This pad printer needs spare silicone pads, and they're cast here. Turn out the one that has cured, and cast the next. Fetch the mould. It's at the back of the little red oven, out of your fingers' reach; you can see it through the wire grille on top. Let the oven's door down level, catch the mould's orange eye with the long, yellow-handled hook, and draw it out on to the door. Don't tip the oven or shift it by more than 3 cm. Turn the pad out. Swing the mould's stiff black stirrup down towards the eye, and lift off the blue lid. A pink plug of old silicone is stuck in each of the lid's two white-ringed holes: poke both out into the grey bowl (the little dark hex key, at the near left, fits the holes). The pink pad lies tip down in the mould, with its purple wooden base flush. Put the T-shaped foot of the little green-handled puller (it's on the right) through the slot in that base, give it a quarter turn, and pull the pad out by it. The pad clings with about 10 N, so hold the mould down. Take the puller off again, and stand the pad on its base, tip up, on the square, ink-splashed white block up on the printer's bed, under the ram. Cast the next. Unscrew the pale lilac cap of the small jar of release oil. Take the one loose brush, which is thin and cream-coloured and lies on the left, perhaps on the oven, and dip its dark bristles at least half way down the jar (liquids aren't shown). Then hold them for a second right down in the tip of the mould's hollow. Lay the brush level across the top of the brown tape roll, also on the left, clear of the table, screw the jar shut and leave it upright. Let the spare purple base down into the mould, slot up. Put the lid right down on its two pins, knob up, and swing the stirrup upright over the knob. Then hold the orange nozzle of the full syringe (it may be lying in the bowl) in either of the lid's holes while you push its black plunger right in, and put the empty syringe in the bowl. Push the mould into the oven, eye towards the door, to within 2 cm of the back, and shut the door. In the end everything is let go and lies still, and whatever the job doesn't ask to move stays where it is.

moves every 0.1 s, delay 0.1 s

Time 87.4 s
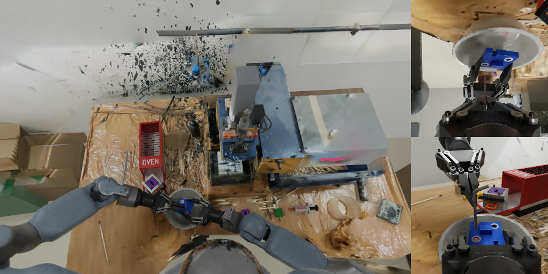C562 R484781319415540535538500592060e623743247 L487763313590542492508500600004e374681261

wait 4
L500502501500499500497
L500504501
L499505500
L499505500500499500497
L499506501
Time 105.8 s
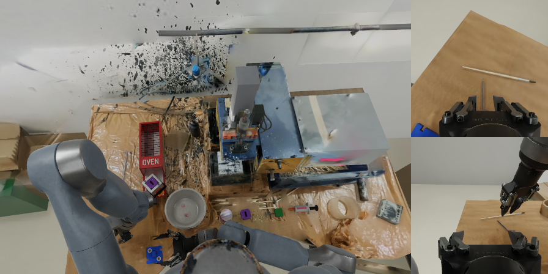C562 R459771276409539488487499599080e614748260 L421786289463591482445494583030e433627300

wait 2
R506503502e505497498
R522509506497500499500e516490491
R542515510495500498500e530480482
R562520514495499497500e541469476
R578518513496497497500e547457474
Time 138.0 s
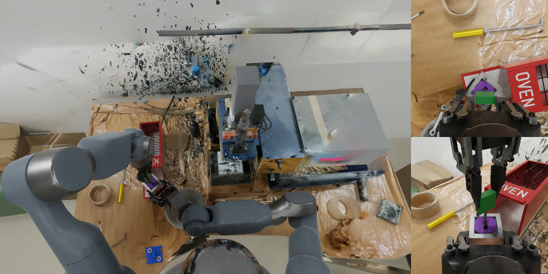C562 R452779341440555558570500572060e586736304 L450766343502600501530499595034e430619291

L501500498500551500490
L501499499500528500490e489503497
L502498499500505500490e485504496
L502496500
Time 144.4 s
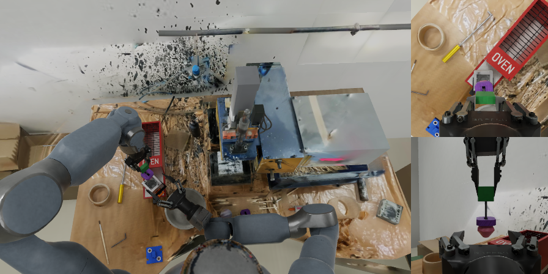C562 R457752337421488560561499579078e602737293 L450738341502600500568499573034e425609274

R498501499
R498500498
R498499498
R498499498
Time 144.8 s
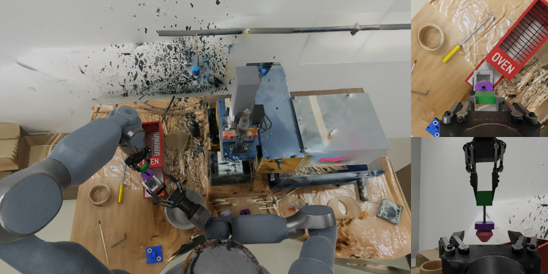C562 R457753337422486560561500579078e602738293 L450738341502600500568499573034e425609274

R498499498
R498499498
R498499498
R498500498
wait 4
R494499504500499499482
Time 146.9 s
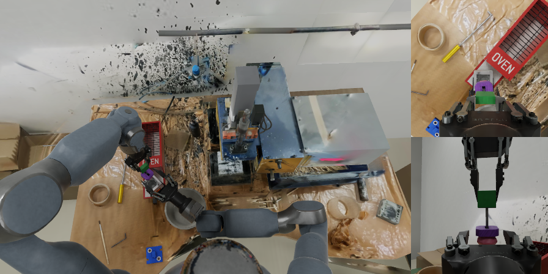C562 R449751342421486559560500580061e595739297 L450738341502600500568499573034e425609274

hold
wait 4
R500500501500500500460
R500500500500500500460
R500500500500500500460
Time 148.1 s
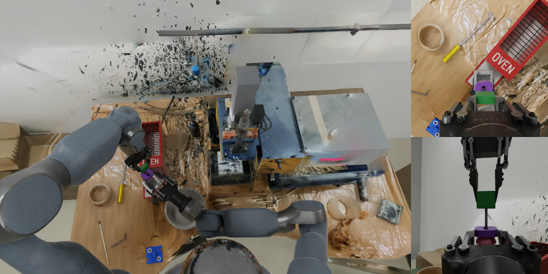C562 R449751343421486559560500580040e595739297 L450738341502600500568499573034e425609274

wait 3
L500501500
hold
L500501500500478500490
L500501500500455500490
L499500500499450501490
L499500500499450501490
L497500501499449502490e499501501
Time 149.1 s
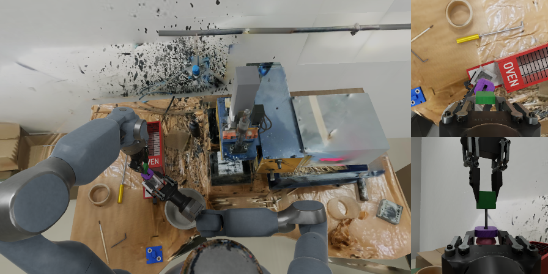C562 R449751343421486560560500580040e595739297 L451738343503600500501500600034e428608274

L497499501500449502490e500500500
L500500500500450500490
L499500500499450501490
L499500500499472501490e519494502
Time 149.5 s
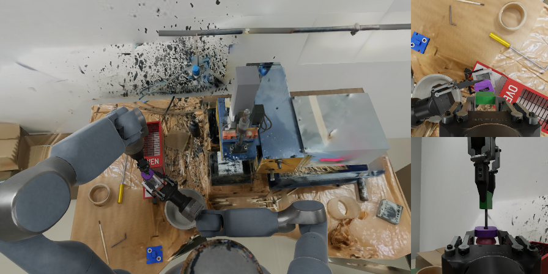C562 R449751343421486560560500580040e595739297 L450738344501600501430500571034e430608274

L498500501500495501490e517494502
L498499500
hold
hold
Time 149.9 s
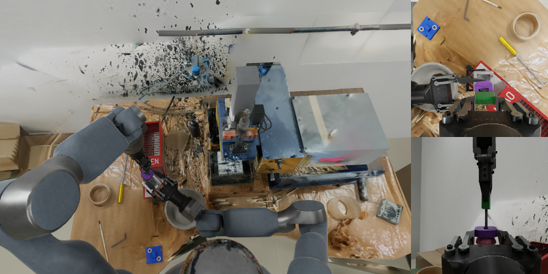C562 R449751343421486559560500580040e595739297 L450738345500600501427500568034e433606274

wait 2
L500500500500494500490
L500500499500487500490
L499500499500492500490e524493501
L499499500e525494502
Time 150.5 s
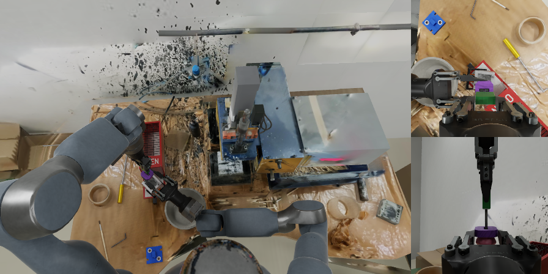C562 R449751343421486559560500580040e595739297 L450738345501600501419500559034e435606274

L499498500
L500497500
L500496500
L500496500e510497499
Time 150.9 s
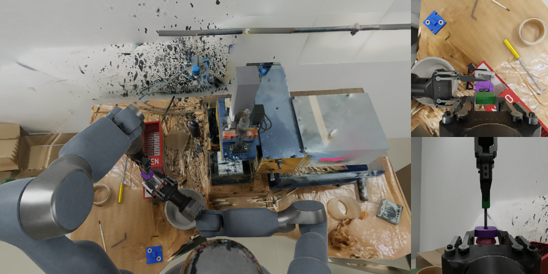C562 R449751343421486559560500580040e595739297 L450737344501600501419500559034e441604274

L500495500e512497499
L500494501
L500494501
L499495501
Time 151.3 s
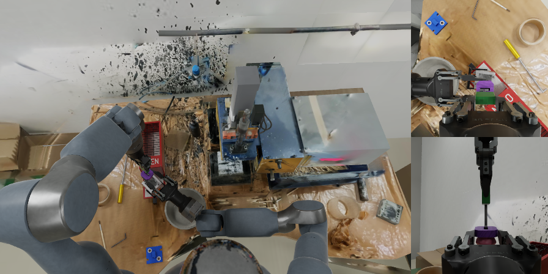C562 R449751343421486559560500580040e595739297 L450735344501600501419500559034e443603273

L499495500
L500494500
L500494500
L500495501
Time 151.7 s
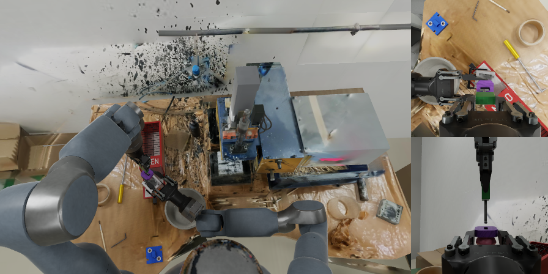C562 R449751343421486559560500580040e595739297 L450733344501600501419500559034e443602272

L500494501e508498499
L500494501e509498498
L499494501
L499497501
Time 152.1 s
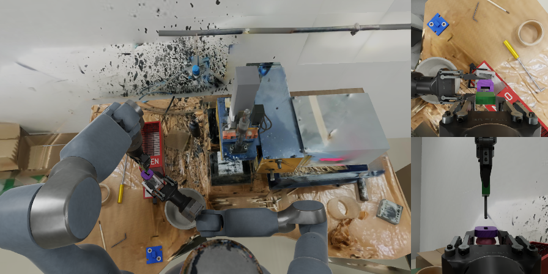C562 R449751343421486559560500580040e595739297 L450731344501600501419500559034e445602271

hold
hold
hold
R507499498506501495490
R515498496513502491490
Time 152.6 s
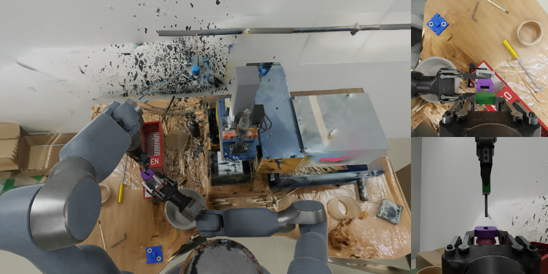C562 R450751342421486559560495580040e596738297 L450731344501600501419500559034e445602271

R519497496515503490490
R518497496515503489490
R518496496515503489490
R519496497515503489490
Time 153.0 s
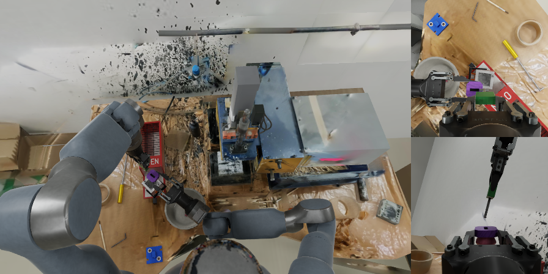C562 R457749340421486560561467572040e602734297 L450731344501600501419500559034e445602271

R518496496514503489490
R517495497514503489490e516492496
R517494497515504489490e515493495
R518494498514505489490
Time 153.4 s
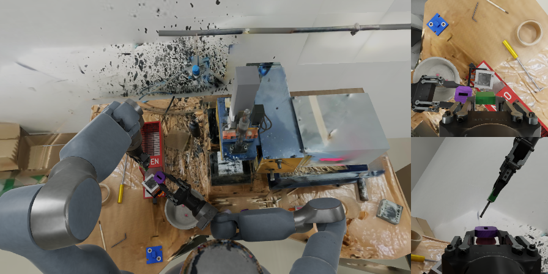C562 R464748339422487561556442559040e608730297 L450731344501600501419500559034e445602271

R517494497513504489490
R516492498514504489490
R516491499514505489490
R516491499513506488490
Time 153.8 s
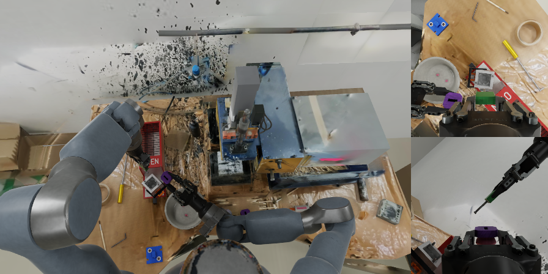C562 R470745338424488563547423542040e612726296 L450731344501600501419500559034e445602271

R516490500512506488490
R515488500512506488490
R516488501512506488490
R516488500512506488490e509493497
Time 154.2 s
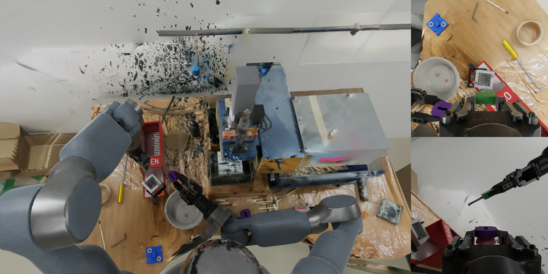C562 R477741338428490569534409523040e616723295 L450731344501600501419500559034e445602271

R516488501512507487490e508494496
R516487502511507488490
R517487503511507488490
R525493508509511487490e514552415
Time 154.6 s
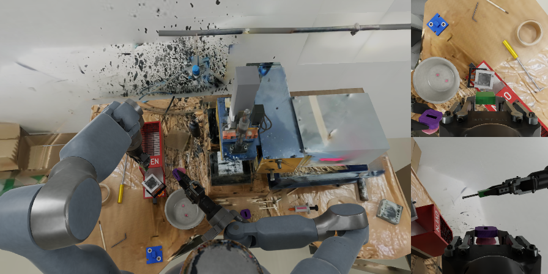C562 R481735337431491572517401503040e620728284 L450731344501600501419500559034e445602271

R527492508509511487490e506535434
R523491505509510488490
R520490504509508487490
R520490504509507487490
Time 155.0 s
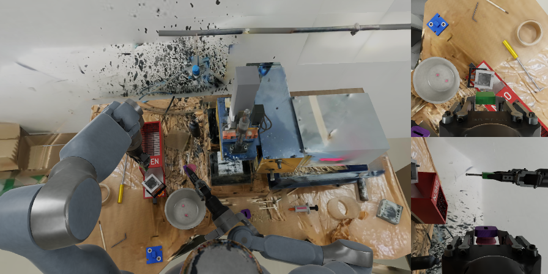C562 R490732339441494580495401488040e623739262 L450731344501600501419500559034e445602271

R522490505510507486490e507499484
R522494505509507486490e508497486
R521496505509506486490
R521497505509505485490
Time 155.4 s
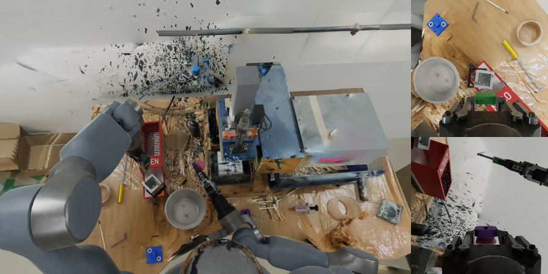C562 R499728341448494585472407476040e625738257 L450731344501600501419500559034e445602271

R520498505509504484490e511492486
R519499505509503484490e509495481
R521503507508503484490
R520503507508503483490
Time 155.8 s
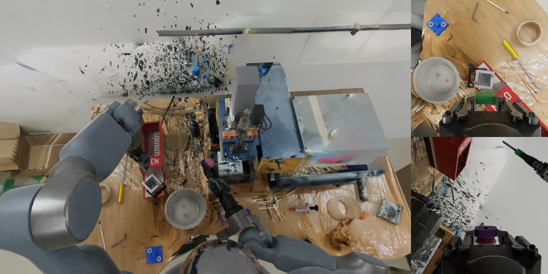C562 R507728343451495587450420467040e629734253 L450731344501600501419500559034e445602271

R518503507508502482490e511489490
R517503507507501483490e510489489
R519506507507502483490
R517506507507501482490
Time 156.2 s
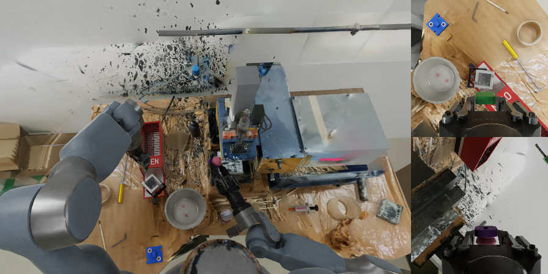C562 R513730345451499587431440460040e634728251 L450731344501600501419500559034e445602271

R518507510507501482490
R521508513507502482490
R523510516507502482490
R526511518507503481490
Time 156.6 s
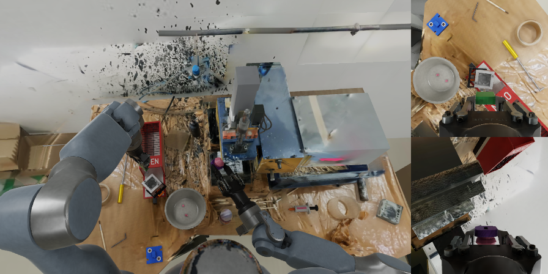C562 R516732345447503585421462452040e638722252 L450731344501600501419500559034e445602271

R524509518504505488490
R525510519504506490490
R523509519505504487490
R521507517505503488490
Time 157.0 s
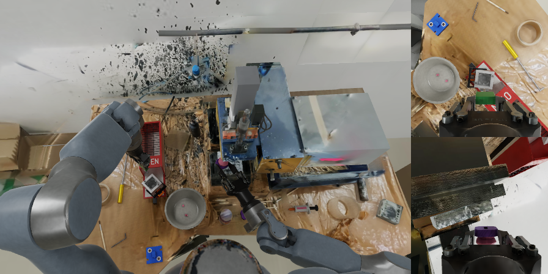C562 R523736350452507587414481454040e641717252 L450731344501600501419500559034e445602271

R506501505503500494490
R505503503502500494490
R505503503502499493490
R506504504502499493490
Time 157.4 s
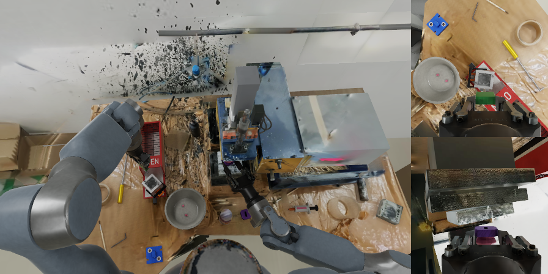C562 R525736351452509587413490452040e642714252 L450731344501600501419500559034e445602271

R506503504503500493490
R507503504503500493490
R505503503502500495490
R503502502
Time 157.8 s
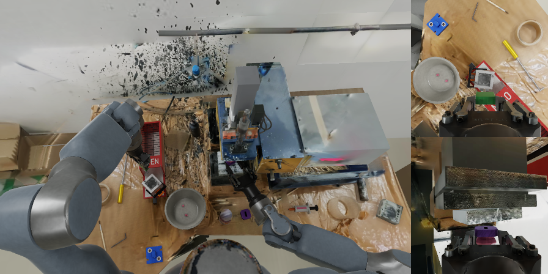C562 R527737353452510587412500452040e643712252 L450731344501600501419500559034e445602271

R502502501
R501501500
R501501500
hold
R501503500
R501506500
R501508501
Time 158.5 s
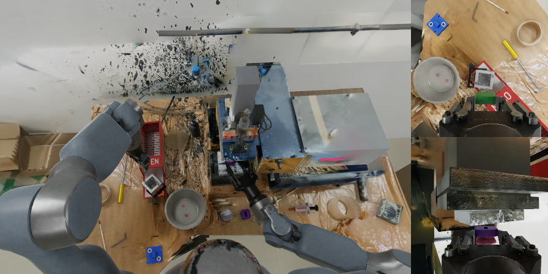C562 R527738353452510587412501452040e643712252 L450731344501600501419500559034e445602271

R501508500
R501505500
R500504500
R500504500
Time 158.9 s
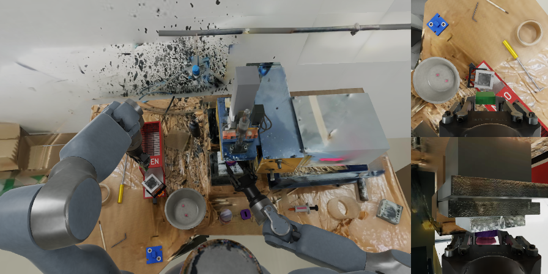C562 R528740353452510587412501452040e643712252 L450731344501600501419500559034e445602271

R500504499
R501505499
R501504500
R501506500
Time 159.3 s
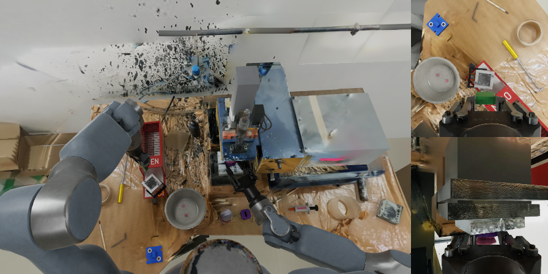C562 R528741353452510587412500452040e643713252 L450731344501600501419500559034e445602271

R500507500
R501508500
R500500500500500500490
hold
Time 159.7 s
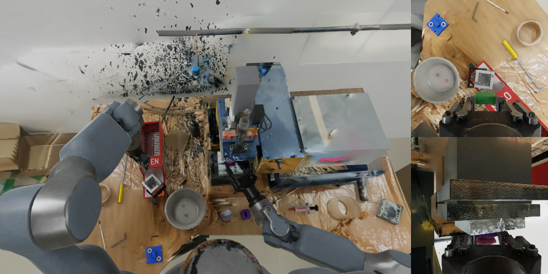C562 R527741353452509587412500452040e642713252 L450731344501600501419500559034e445602271

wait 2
R500501500500500500527
R500501500500500500527
R501501500500500500523
R501501500500500500507
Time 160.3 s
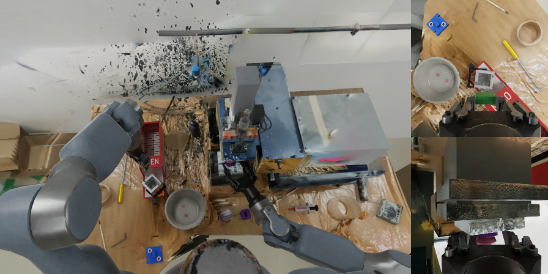C562 R527741353452509587412500452064e643712252 L450731344501600501419500559034e445602271

R507499490
R511497481
R510497479
R505499488
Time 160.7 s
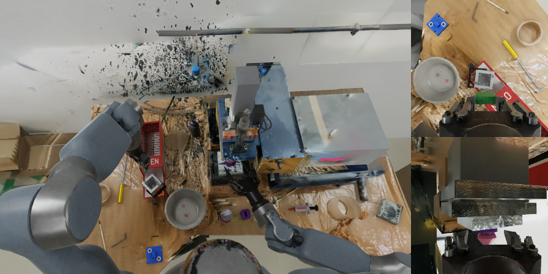C562 R530739347452508587412500452064e645707250 L450731344501600501419500559034e445602271

R505500491
R506498490
R505499490
R504499491
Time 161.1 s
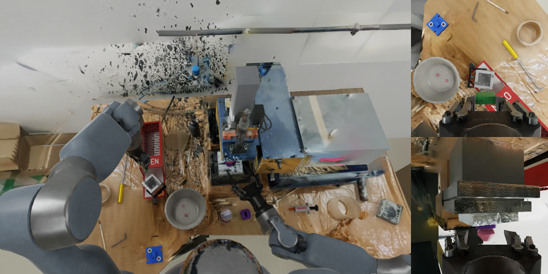C562 R532739344452509587412500452064e646702248 L450731344501600501419500559034e445602271

R504499493
R504499494
R503499494
R503500494
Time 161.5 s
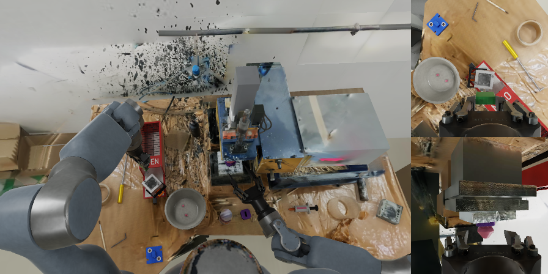C562 R534738341452509587412501452064e647699248 L450731344501600501419500559034e445602271

R503500494
R502500496
hold
hold
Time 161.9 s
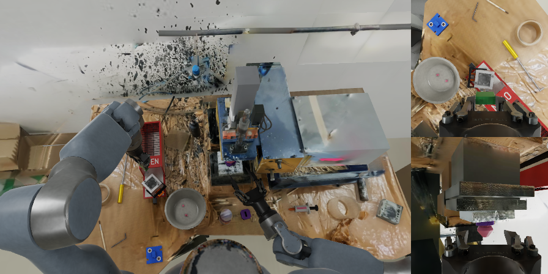C562 R534738340452509587412500452064e648697247 L450731344501600501419500559034e445602270

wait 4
L501508493501493499490
L501516487502485497490
L499521480501483497490
L499521480501483497490
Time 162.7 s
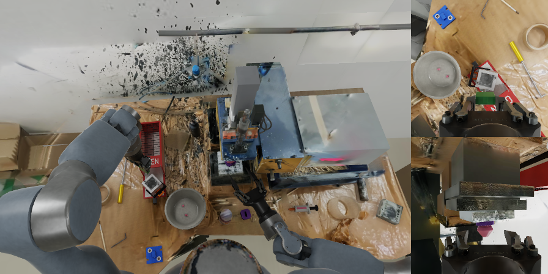C562 R534738340452509587412500452064e648697247 L450736341504600504410502544034e445601270

L499520481500483496490e489500496
L498519481500483496490e482502496
L498519481499483495490
L497518481497483495490
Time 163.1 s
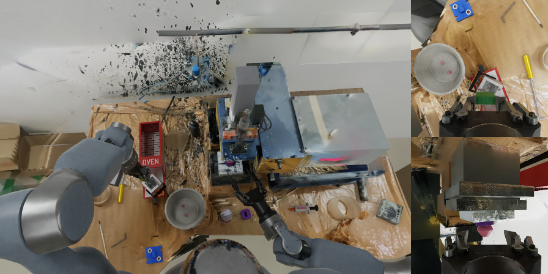C562 R534738340452509587412500452064e648697247 L449744335509599506402507520034e442602269

L495518483496483496490
L495518483496483496490e477507503
L493517483495483496490e471509503
L496516484493484495490
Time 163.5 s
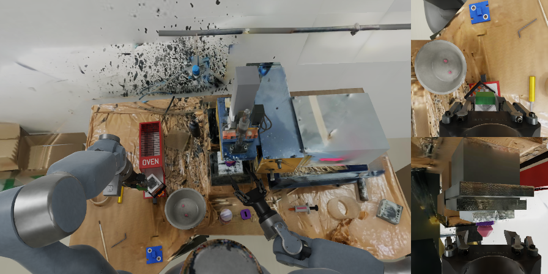C562 R534738340452509587412500452064e648697247 L445751329513599503401514494034e437604271

L494517485493484496490
L492517487493484496490e484510509
L492517487493484497490e481511509
L494517488493483497490
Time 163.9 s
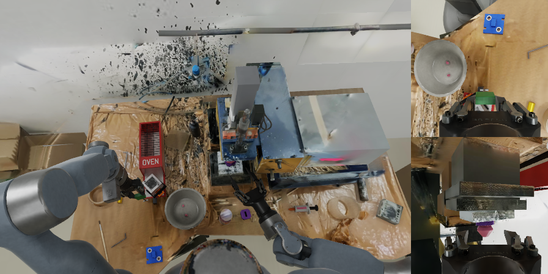C562 R534738340452509587412500452064e648697247 L442758323519598497406517469034e432608276

L495518488492484497490
L493519487492484497490e484514512
L494519489493484496490e478516509
L497519490493484495490
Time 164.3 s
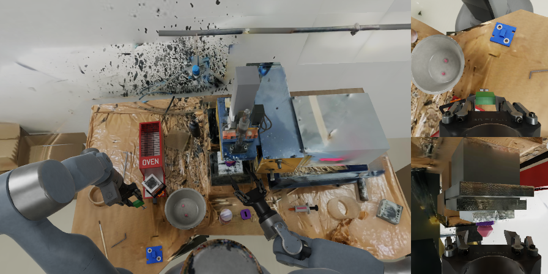C562 R534738340452509587412500452064e648697247 L440765318525596491418516446034e428613281

L497520491492484495490
L497521492492484495490
L496520494492485494490e470523506
L496518495492486493490e463526501
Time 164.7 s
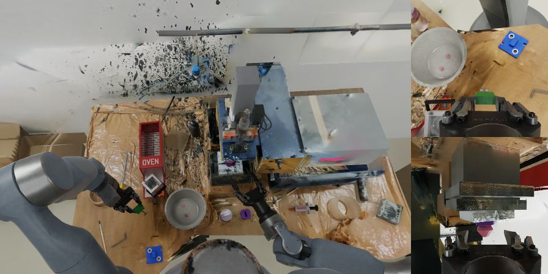C562 R534738340452509587412500452064e648697247 L438774314535593486434514427034e421621287

L497516499492486491490
L496515500492487491490
L493515500491488492490e459534492
L493513500490489491490e442542476
